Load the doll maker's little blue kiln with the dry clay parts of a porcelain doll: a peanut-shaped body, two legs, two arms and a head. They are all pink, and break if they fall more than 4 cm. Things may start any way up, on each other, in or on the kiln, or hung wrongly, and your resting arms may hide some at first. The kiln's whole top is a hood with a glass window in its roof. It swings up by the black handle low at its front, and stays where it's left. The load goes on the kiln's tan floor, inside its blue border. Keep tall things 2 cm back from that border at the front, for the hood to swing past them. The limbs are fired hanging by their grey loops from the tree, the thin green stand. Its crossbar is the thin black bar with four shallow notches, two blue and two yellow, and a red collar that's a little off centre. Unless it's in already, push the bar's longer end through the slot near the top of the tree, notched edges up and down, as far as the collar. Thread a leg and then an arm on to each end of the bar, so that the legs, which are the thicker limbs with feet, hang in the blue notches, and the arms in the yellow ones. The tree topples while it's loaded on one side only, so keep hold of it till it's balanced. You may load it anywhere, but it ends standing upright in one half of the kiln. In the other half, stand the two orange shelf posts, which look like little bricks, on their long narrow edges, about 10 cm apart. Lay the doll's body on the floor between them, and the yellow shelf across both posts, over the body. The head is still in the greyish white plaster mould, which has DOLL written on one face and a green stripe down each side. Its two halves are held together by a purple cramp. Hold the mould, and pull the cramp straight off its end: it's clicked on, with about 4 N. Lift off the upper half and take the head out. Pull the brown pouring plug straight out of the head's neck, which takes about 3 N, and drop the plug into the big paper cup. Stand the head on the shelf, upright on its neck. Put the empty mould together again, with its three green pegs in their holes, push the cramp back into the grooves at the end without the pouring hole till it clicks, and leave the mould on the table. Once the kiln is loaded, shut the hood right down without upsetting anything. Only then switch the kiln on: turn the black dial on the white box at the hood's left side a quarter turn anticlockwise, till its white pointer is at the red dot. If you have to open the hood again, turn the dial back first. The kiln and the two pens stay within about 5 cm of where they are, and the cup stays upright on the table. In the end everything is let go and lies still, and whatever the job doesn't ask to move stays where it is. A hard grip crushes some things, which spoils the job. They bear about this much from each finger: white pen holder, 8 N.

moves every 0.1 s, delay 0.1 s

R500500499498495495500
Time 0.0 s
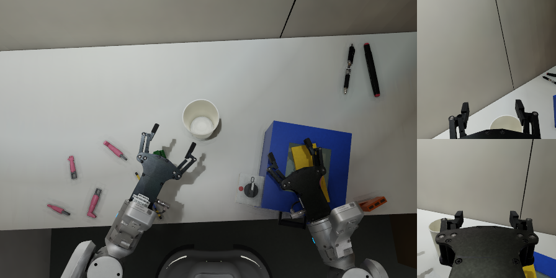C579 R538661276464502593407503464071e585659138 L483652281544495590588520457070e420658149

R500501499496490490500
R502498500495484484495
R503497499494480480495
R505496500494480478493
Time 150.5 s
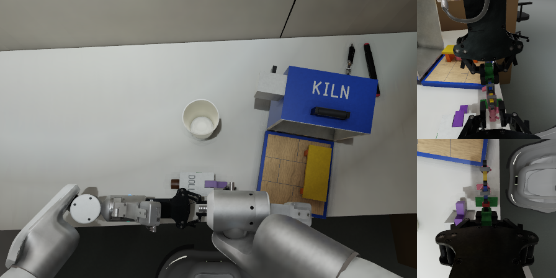C579 R510690246500600500502500600014e562579208 L499694246597525499499501400019e407627189

L486496500
L472493500
L483476497507497506495
Re506509501 L500474496508497506495
Re507510501 L510457488512498507500
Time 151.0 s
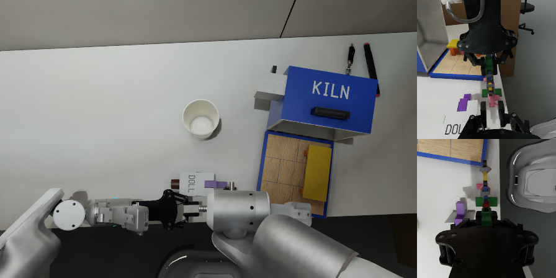C579 R510689247501600501502499600014e563579208 L493687245595530504502507400015e398620185

R507491504499504500490 L520451484518494515494
R516479511500508499490 L533435480522494516495
R530484523501514499490 L543437477522495516495e485476492
R538496528501518500490 L544444479523494517500e500487505
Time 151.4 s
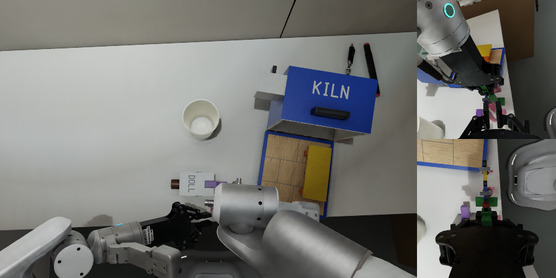C579 R515685250500600499513501599014e567579207 L503669240582551526507535407008e390609183

R532511521501514500490 L552467489524494517500
R522521513500509499490 L559490496524495517500
R510515504499504499490 L560518504520496516495
R505506501 L559535508517496514495
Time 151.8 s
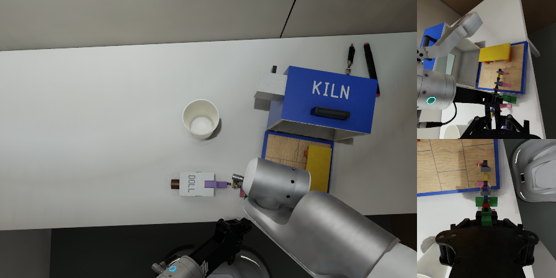C579 R524689256500600499528501596014e571582207 L524663241564556553503567425001e405612194

L555546513516495514500
L555546513515495514500
L551544514515494514500
L548542513515494513500
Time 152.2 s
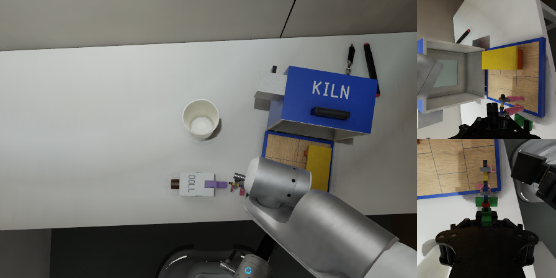C579 R524690257500600499528501596014e571583207 L546681248547553571493582443000e435623202

L526530510509496509500
L506519508505498506500
L497508508503499503500
L500503501
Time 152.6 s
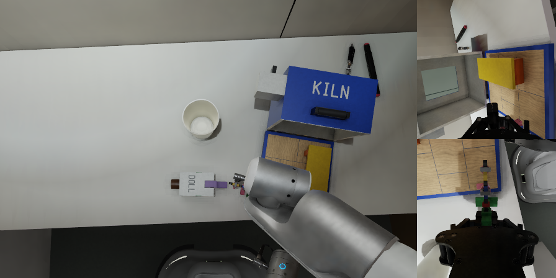C579 R525690257500600500527500596014e571583207 L552690252539550577487586451000e452628200

hold
hold
hold
hold
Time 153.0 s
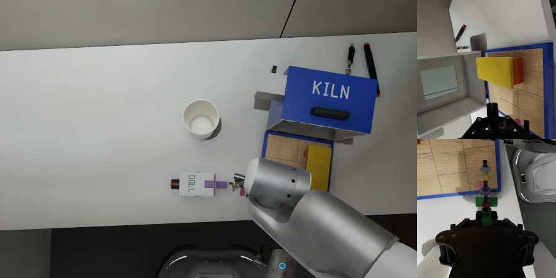C579 R525690257500600499527500596014e571583207 L552690252539550577487586451000e452629200

hold
hold
hold
hold
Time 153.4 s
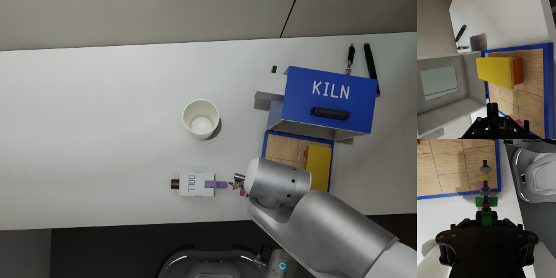C579 R525690257500600499527500596014e571583207 L552690252539550577487586451000e452629200

hold
hold
hold
hold
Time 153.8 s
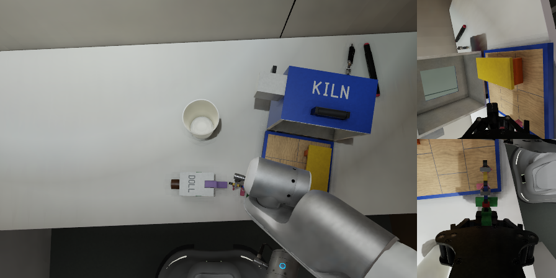C579 R525690257500600499527500596014e571583207 L552690252539550577487586451000e452629200

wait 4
L497500501
L494500502
L492500503
L492499502
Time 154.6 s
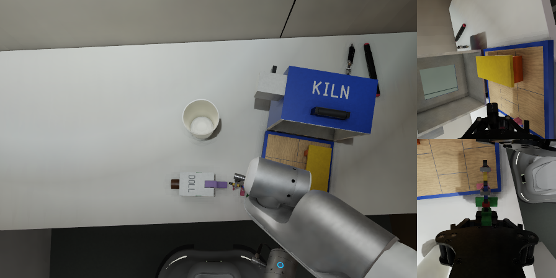C579 R525690257500600499527500596014e571583207 L550690252539550577487586451000e451628200

L492499502
L493500502
L494500502
L493500502
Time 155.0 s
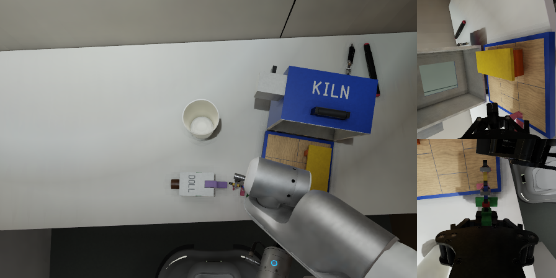C579 R525690257500600499527500596014e571583207 L548690253539550577487586451000e448628201

L492500502
L494500501
L496500501
L496500501
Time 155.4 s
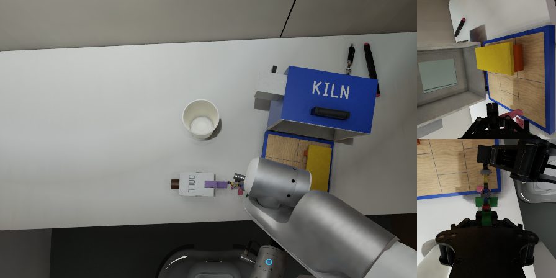C579 R525690257500600499527500596014e571583207 L546690253539550577487586451000e446628201

L497500501
hold
hold
hold
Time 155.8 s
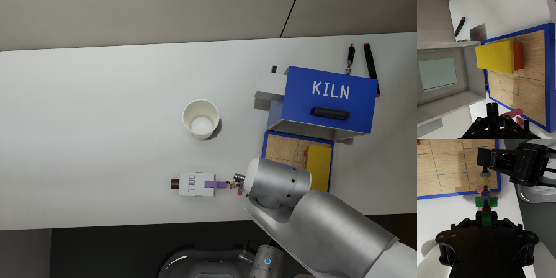C579 R525690256500600499527500596014e571583207 L545690254539550577487586451000e446628201

hold
hold
hold
hold
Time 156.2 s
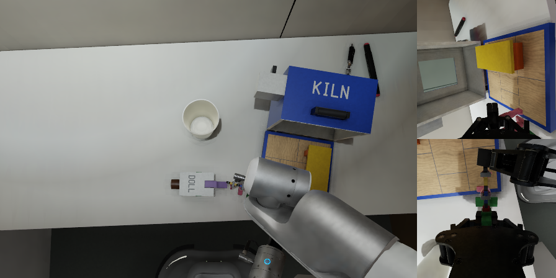C579 R525690256500600499527500596014e572584207 L545690254539550577487586451000e446628201

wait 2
R502500502500506500490 L510498494
R505500504500511500490 L521497488
R508499508501517501490 L495490476
R509499510501522501490 L461484469
R510500509500525501490e504506500 L442488476
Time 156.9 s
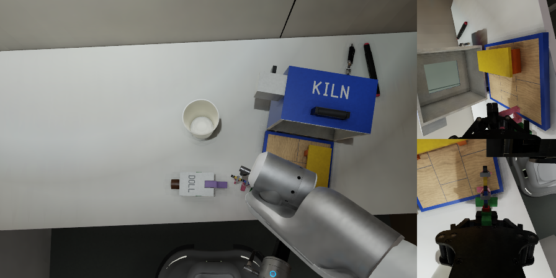C579 R528689259501600500550500587014e574586207 L541686246538549578486587452000e440628200

R510500509500525501490e502504500 L440492484
R515499512500524499490 L435497494
R512499511500525500490 L434499498
R512500511500526500490 L443506510
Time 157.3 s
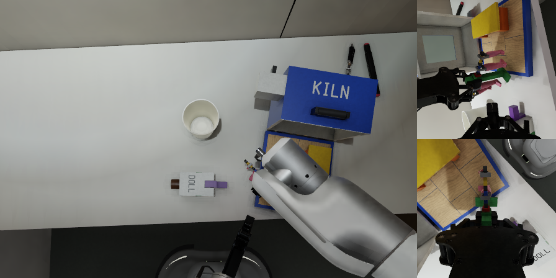C579 R532689263500600500578500563014e575589207 L515684242539550577487586451000e418624197

R512500510500525500490e496492501 L452512521
R513499511501525500490e493487501 L472514525
R517497514502524498490 L488515525
R515498513501524499490 L499508513
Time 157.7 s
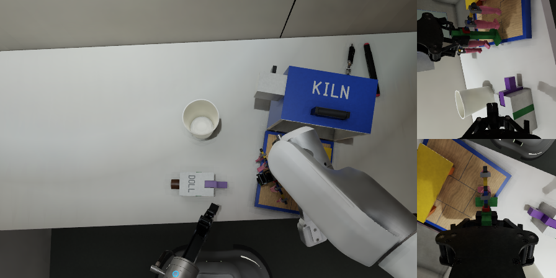C579 R537689266498600499596502529014e575588207 L502689251539550577487586451000e407618194

R514499512501525499490 L499503504
R513498512501524499490
R513498511501523499490
R510499509500519499490
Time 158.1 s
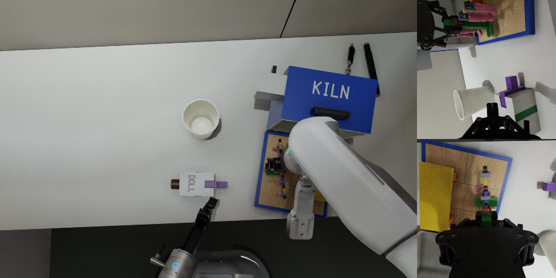C579 R542689270499600500600501494014e575588207 L502690252539550578487586451000e407618195

R508500506500514499490e503509499
R504500504501507499490e504507499
hold
hold
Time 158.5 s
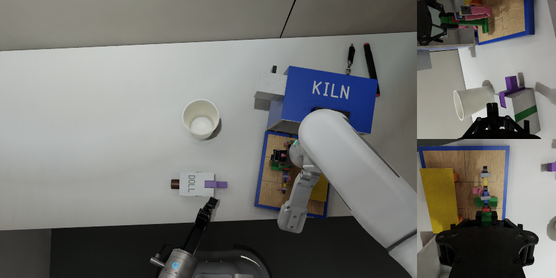C579 R543688272500600501598501482014e576590207 L502690252539550578487586451000e407618195

hold
hold
hold
hold
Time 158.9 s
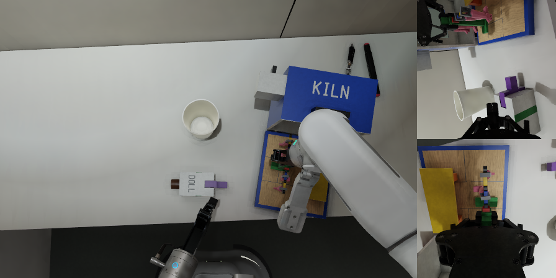C579 R543688272500600501598500481014e576590207 L502690252539550578487586451000e407618195

hold
hold
hold
hold
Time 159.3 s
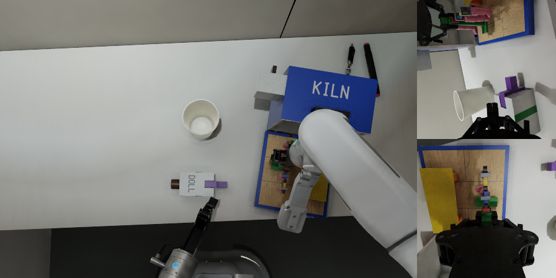C579 R543688272500600501598500481014e576590207 L502690252539550578487586451000e407618195

hold
hold
hold
hold
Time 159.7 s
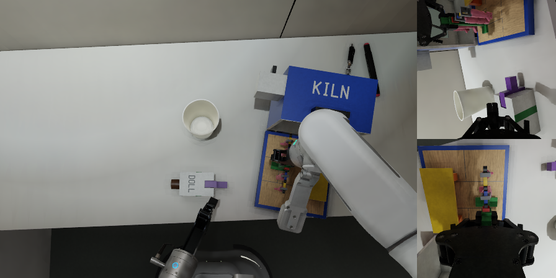C579 R543688272500600501598500481014e576590207 L502690252539550578487586451000e407618195

hold
hold
hold
hold
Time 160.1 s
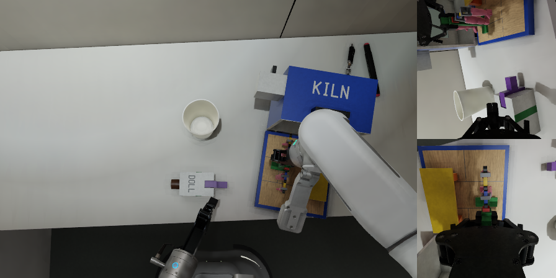C579 R543688272500600501598500481014e576590207 L502690252539550578487586451000e407618195

hold
hold
hold
hold
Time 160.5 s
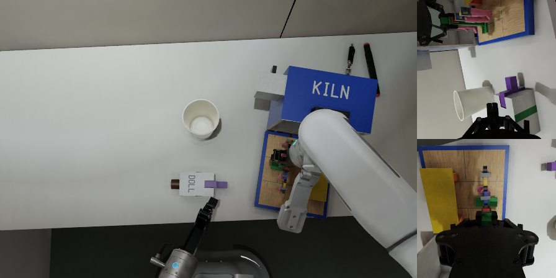C579 R543688272500600501598500481014e576590207 L502690252539550578487586451000e407618195

hold
hold
hold
hold
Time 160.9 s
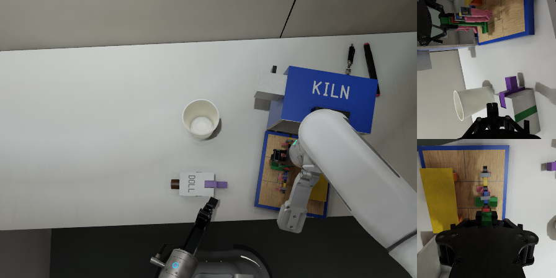C579 R543688272500600501598500481014e576590207 L502690252539550578487586451000e407618195

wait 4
R500503500
R500506500
R500509500499501501490
R500510500
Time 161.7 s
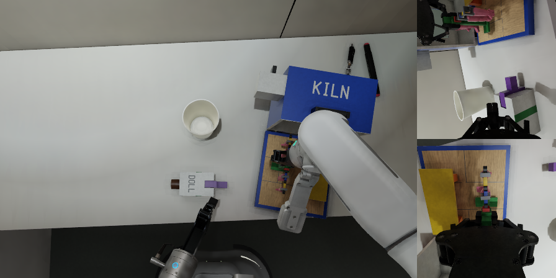C579 R544690272500600500598500481014e576591207 L502690252539550577487586451000e407618195

R499509499
R499508499
R499505500500500500514
R500502500500500500513
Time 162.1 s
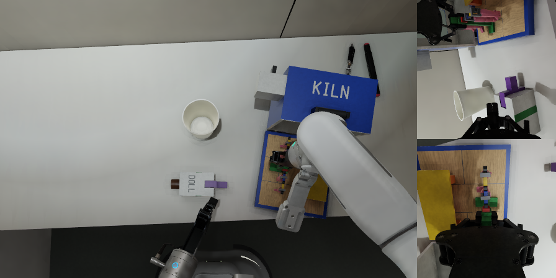C579 R544693272499600500598501480015e575593207 L502690252539550577487586451000e407618195

R500501500500500500511
hold
hold
hold
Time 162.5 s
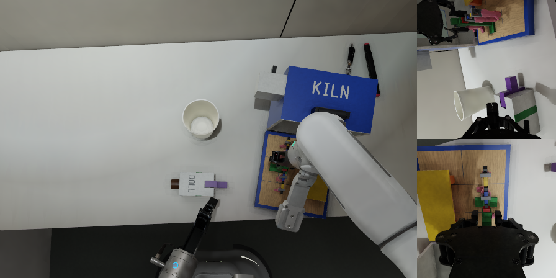C579 R544694272499600500598501480026e575592207 L502690252539550577487586451000e407616195

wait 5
R500487500 L495503506497502503500
R500473500 L489506512494504506500
R492461499499510502500 L479506523492506510500
R483457496497520505500 L473509528490507513500
R476463494496525506500 L476504528493505511500
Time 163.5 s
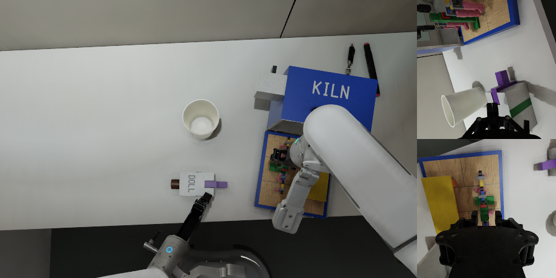C579 R540681270496600497594503466026e577587206 L495695257538565565471576441000e407608198

R474471493496528506500 L483501521495504508500
R472481492495529507500 L492501510498502504500
R473486492495529507500 L497498506
R473500491495529506500e500495499
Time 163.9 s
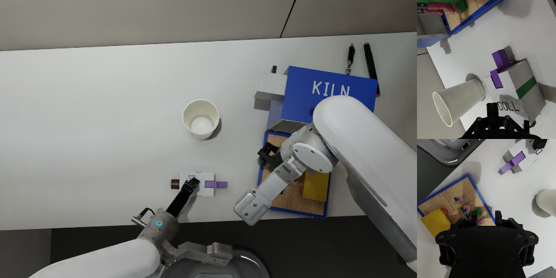C579 R529673267485599494569507428026e578584206 L491695263536571561464571439000e407601201

R472511490495529506500e499500500
R475530490494528505500
R473543488494528507500
R473549487494527507500
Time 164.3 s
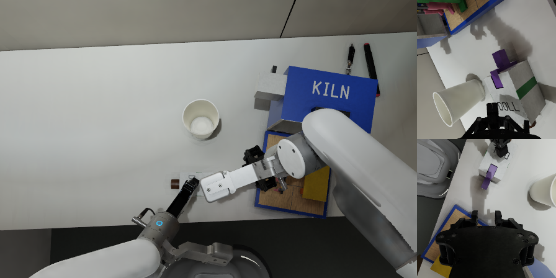C579 R518683264473596497531506405026e578588206 L491695263536571561464571439000e407601201

R474548487494526506500
R480537489495520505500
R484526490496513504500
R491512495498506502500
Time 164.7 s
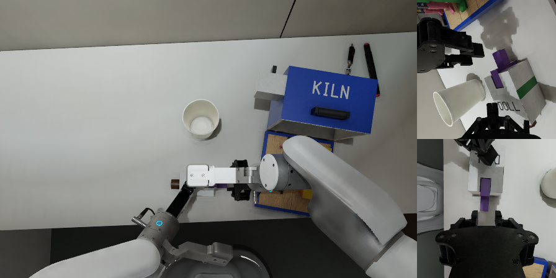C579 R510698261467594501500501400026e578598206 L491695263536570561464571439000e407601201

R496503498
R498498501
R498498500
R498498500
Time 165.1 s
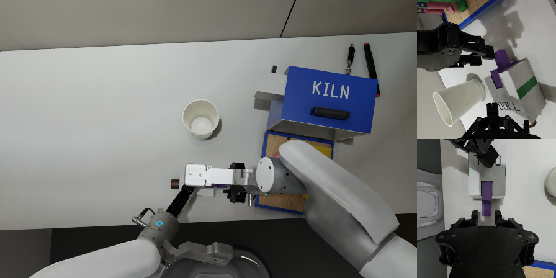C579 R509699260466594500499500400026e577601206 L491695263536570561464571439000e408601201

R498498500
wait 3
R497506500 L500508500
R495513500 L499515500499501500500
R493521499 L498518499
R492525500 L499515500
R494521499500500500500 L500511500
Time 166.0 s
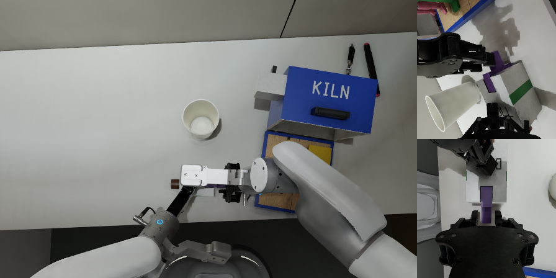C579 R506705260465594500499500400026e574604206 L491700263536570561464571440000e409603201

R497516499 L499510498
R500508500500501500481 L497510496
R501504500500500500481 L497510495
R501502501500500500489 L496509495
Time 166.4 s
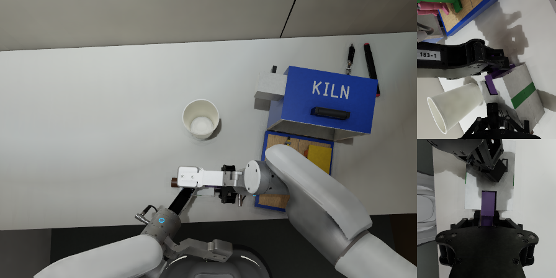C579 R505709260465594501499500400016e571607206 L492700264537569562464572441000e409604201

R501502499500500500492 L496509495
R501502499500500500492 L496509494
R501502499500500500492 L496509494
R509501499 L496509494
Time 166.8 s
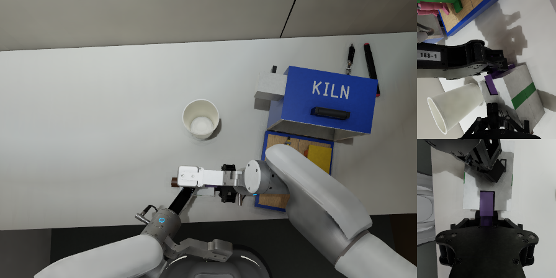C579 R504709261465594501499500400015e572607206 L492700264537569562464572441000e409605201

R517501499 L496509494
R523501499500504501490 L496509494
R525501500502507504490 L496509494
R516500501506516510490 L496509494
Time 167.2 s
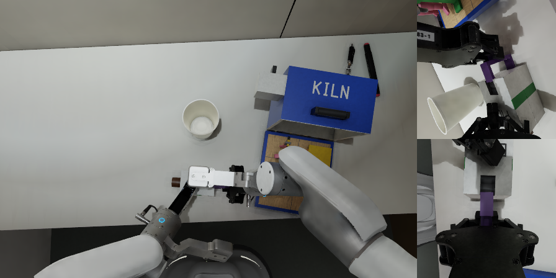C579 R512709260462593504494502400015e580608203 L492700264537569562464572441000e409605201

R506500500508523515490 L496509494
R501500496507525517490 L496509494
R501501497508525517490e537530466 L496509494
R501501496508525517490e530533465 L496509494
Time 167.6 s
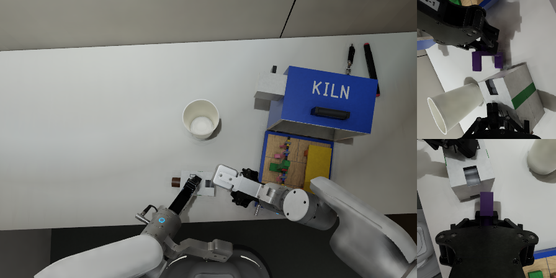C579 R513708262448579532459510409015e596615194 L492700264537569562464572441000e409605201

R502502493507526517490 L496509494
R503503493507525517490 L496509494
R503504492508524517490 L496509494
R504504492506521513490 L496510494
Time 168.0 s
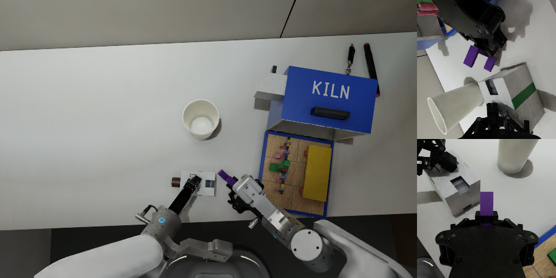C579 R513708262448559561427505432015e603626182 L492700264537569562464572441000e409605201

R503505490504516511490 L496509494
R502502495502508506490 L496509494
R501503497 L496509494
R501498502 L496509494
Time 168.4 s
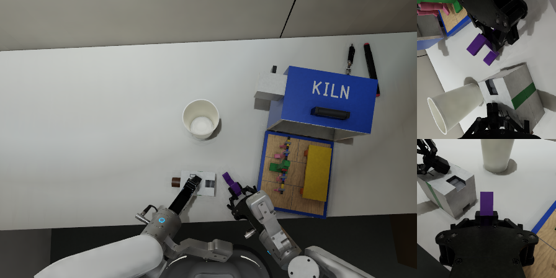C579 R514709259451553570418500443015e604632177 L492700264537569562464572441000e409604201

R501499502 L496509494
R501499502 L496509494
R501499502 L496509494
L496509494
L496509494
L496509494
L496509494
L496509494
R500502500 L496501494
R500504500499501499490 L496492494
R500506500 L497485497
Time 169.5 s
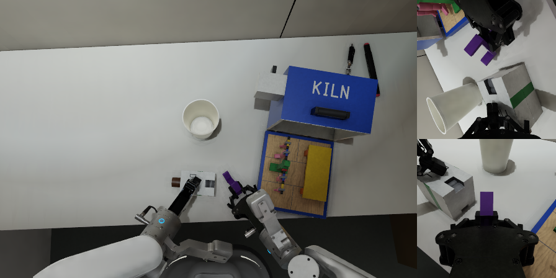C579 R515710260453553570417500444015e603632177 L491700262536571560464570439000e408603201

R499506500499501499490 L499479502
R500505499499500499514 L499486502
R499502498500500499513 L500494502
R500501499500500500510
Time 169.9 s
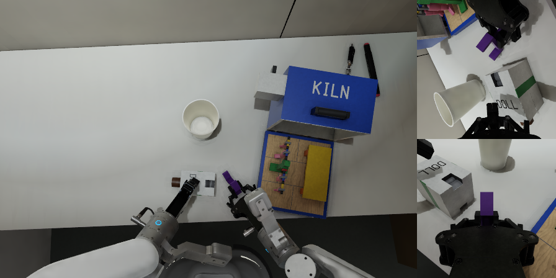C579 R515711260454554570417501445025e602632177 L491695263536571560464571439000e407600200

R499501498
R499502498
R499502498
hold
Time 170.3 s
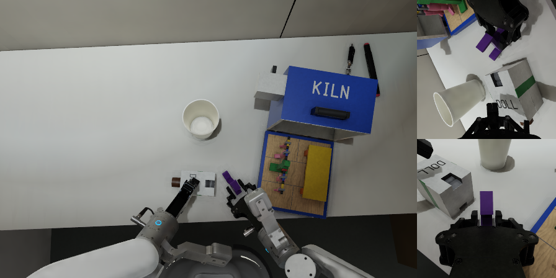C579 R515711260454554570417500445027e603632177 L491695263536571560464570439000e406600200

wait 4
R505493492 L486500500
R511487483 L472500500
R515486481 L467501500
R514487481 L472500499
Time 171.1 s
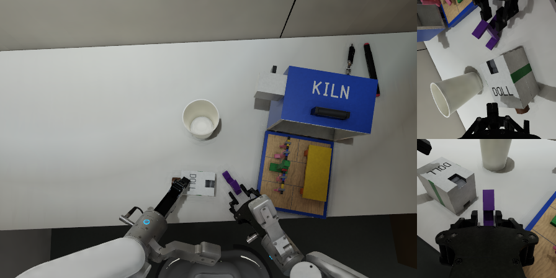C579 R517707255453554570417500444027e607629175 L482694263536571561464570439000e402598198

R502483491499492498514 L485500499
R490480501499483497514 L496501499
R483472513500476497521
R481472516499471496514
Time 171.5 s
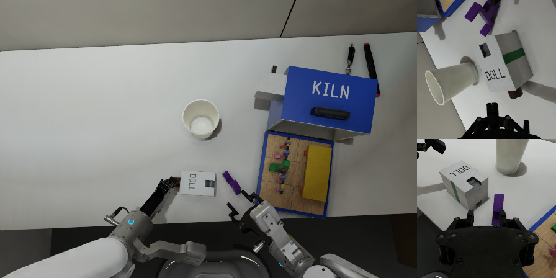C579 R513700251439557555433500426044e610623177 L478694263536571561464570439000e399597195

R481478520500470496517
R478486519500470496511e475492532
R479498518499471496515e464498534
R478503519499472497510
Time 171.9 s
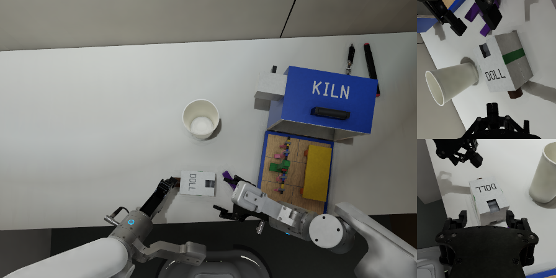C579 R504695256424562521473500404064e601619188 L478694263536571561464570439000e399597195

R482506516500477497507
R486507513500483497500
R493505508500492498500
R498501506
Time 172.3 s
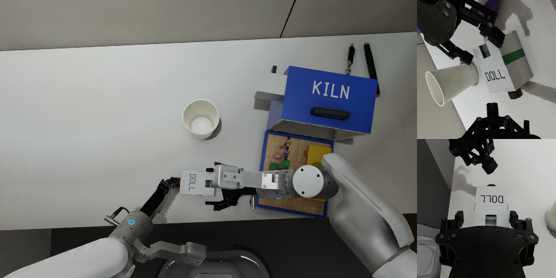C579 R497698260423564500499499400070e586619198 L478694263536571561464570439000e399597195

R501500502
hold
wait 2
R495503501
R490508502500501500500
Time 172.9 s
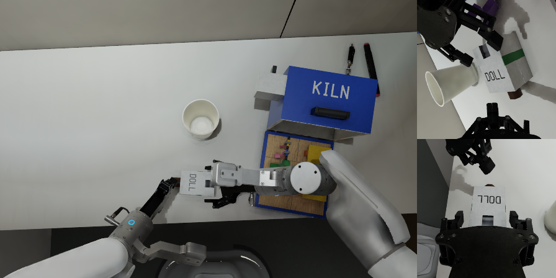C579 R497698261423564501499500400070e583620198 L478694263536571561464570439000e399597195

R484513501500502500500
R482516500500503500500
R485514499
R490511500499502500500
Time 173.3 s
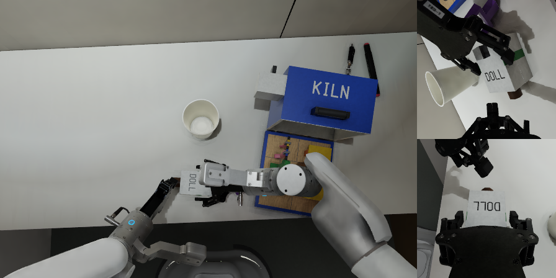C579 R491703261423564503496500400070e579622199 L478694263536571561464570439000e399597195

R496505501499501500475
R499502500499501500475
R500500500500501500484
R500500500500500500488
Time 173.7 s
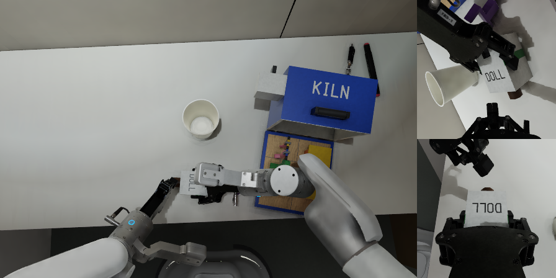C579 R489705261424564504495500400058e577623199 L478694263536571561464570439000e399597195

R500500500500500500488
R501501500500500500488
hold
hold
